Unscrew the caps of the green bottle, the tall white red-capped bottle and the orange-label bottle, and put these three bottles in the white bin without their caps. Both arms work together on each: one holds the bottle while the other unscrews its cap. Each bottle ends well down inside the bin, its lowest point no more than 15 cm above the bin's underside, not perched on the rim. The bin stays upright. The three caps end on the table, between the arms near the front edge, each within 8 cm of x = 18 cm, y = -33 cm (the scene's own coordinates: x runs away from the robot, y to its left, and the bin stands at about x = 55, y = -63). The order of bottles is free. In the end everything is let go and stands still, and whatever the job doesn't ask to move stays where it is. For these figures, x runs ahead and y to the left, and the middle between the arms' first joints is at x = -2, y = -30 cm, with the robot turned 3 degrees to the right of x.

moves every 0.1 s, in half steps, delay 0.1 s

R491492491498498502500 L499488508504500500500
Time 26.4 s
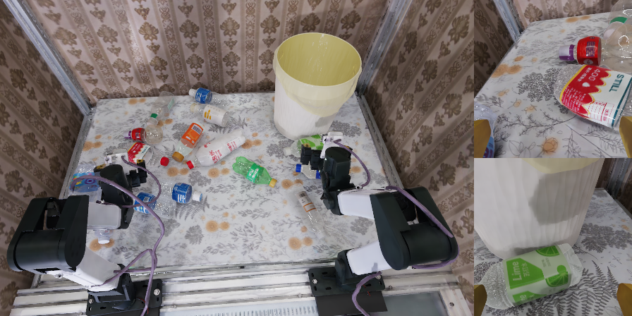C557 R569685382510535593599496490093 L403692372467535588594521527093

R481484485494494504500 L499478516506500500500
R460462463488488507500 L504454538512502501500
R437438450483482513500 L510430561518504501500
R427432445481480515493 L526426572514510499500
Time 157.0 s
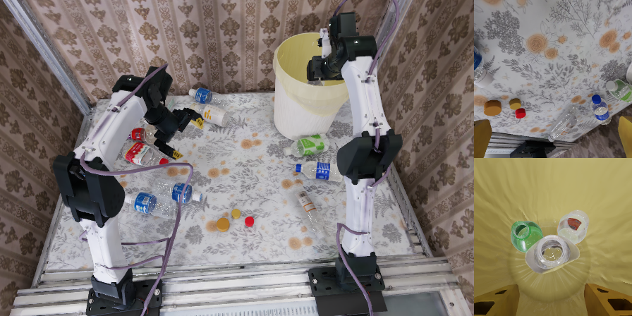C557 R565649425498580560600499504046 L465668373544590505557467575092

R497524488490494501500
R497522488490494501500
R499522488490494501500
R499518488492496501500
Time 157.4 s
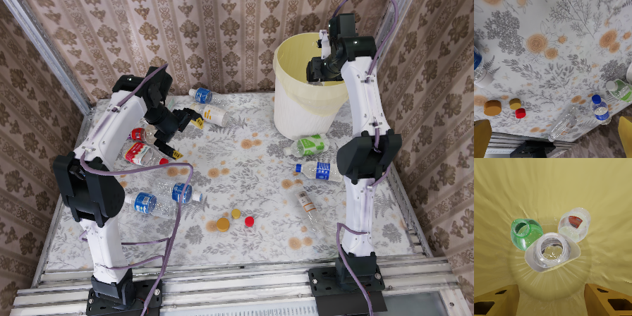C557 R565650425498581559600499505046 L465668373544590505557467575092

R499518488492496499500
R497518488492496499500
R497508490494496500500
R497504492496496502500
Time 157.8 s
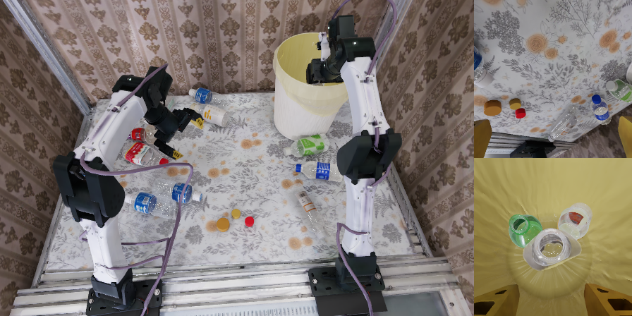C557 R565652425498582557600499505046 L465668373544590505557467575092

R497504492496496502500
R497506490496496502500
R497506490496496502500
R497506490496496500500
R497502492496496500500
R497500492
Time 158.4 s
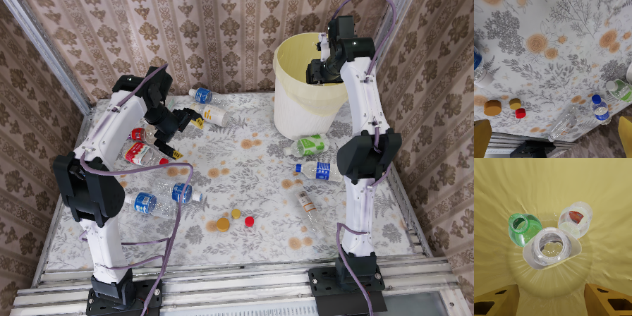C557 R565653425498582557600499505046 L465668373544590505557467575092

R497500492
R497508490494496502500
R497512490494496502500
R497510490494496502500
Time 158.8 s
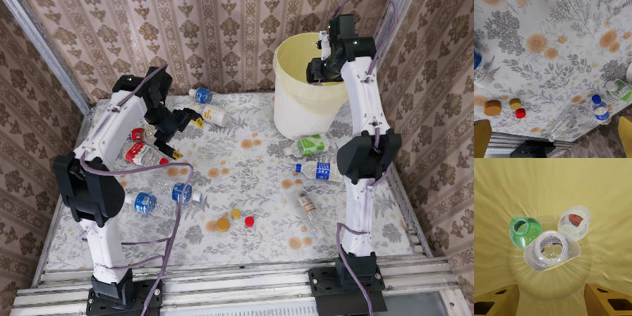C557 R565651425498581558600499505046 L465668373544590505557467575092

R497512490494496500500
R497512490494496500500
R497498486496496500500
R497482482500496502500
R496450468508494503500
R497418452514492503500
R494384430524490504500
R495356418536486504500
R494354405538484504500
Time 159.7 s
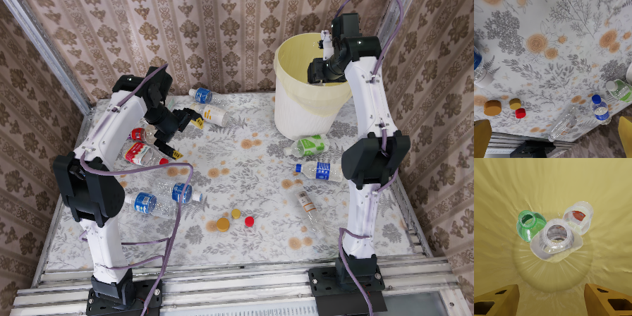C557 R565646419496580560600500507046 L465668373544590505557467575092

R492358411540482505500
R489376421538482504500
R487396423534480504500
R488424439526482504500
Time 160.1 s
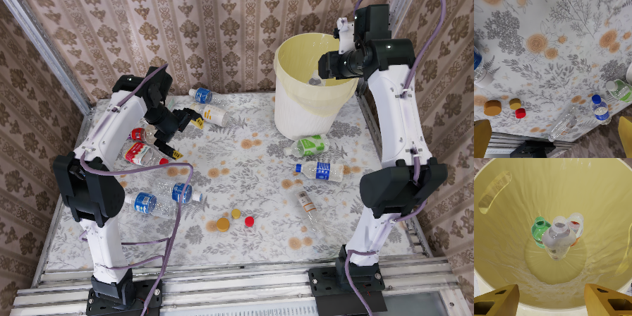C557 R565625404491569572599500512046 L465668373544590505557467575092

R489438453522486503500
R490458473516488501500
R489478485508490501500
R493488492506492500500
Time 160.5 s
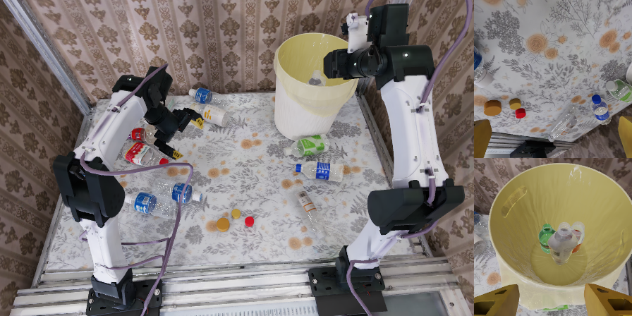C557 R564617398487562577599500516046 L465668373544590505557467575092

R493490492506494500500
R495488492506494500500
R495490492506494500500
R495488492506494500500
R495488492506494500500
R495486490506494500500
R495486492506494500500
R495488492506494500500
R495488492506494500500
R495488492506494500500
R495488492506494500500
R495486492506494500500
R495486490506494500500
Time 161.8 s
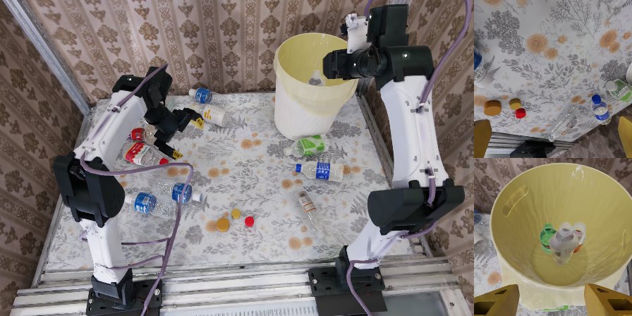C557 R564617398486562577598501517046 L465668373544590505557467575092

R497484490506496500500
R497486492
R498488494
R498490494
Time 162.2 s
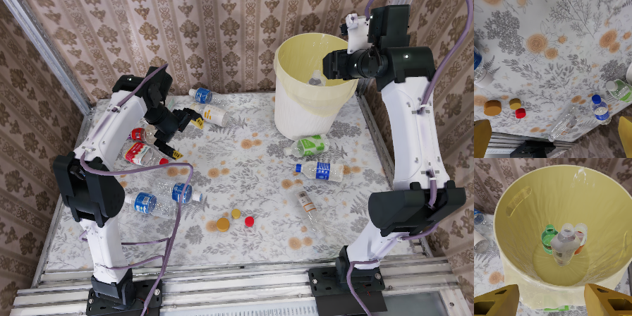C557 R564617397485561578598501519046 L465668373544590505557467575092

R498490494
R498490494
R498490494
R498490494
R498490494
R498492496
R498494496
R500494496
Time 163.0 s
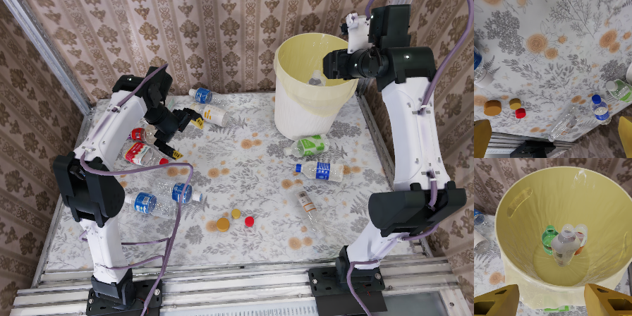C557 R563616397485561578598500519046 L465668373544590505557467575092

R500494496
R500494496
R498494496
R498494496
R498494496
R498494496
R498494496
R498494496
R498496496
R500496498
R498496498
R498496498
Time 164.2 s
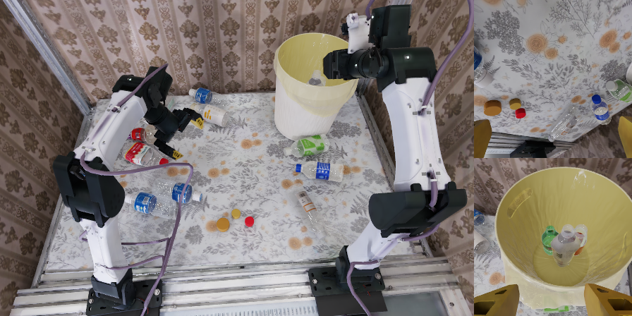C557 R564616397485561578598500519046 L465668373544590505557467575092

R498496498
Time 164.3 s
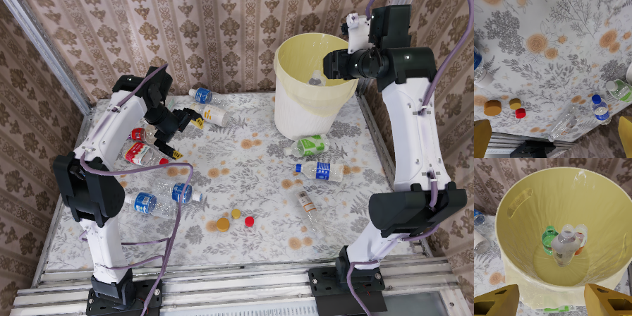C557 R564616397485561578598500519046 L465668373544590505557467575092

done
